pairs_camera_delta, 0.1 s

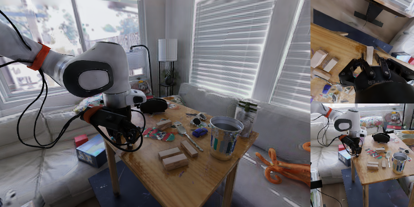R -113 155 514, 3 92 39, -89 -15 42, 47. Camera 355, -3 -92 -38

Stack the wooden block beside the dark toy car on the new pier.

position x=+0 y=+0 z=+0 grip=-5
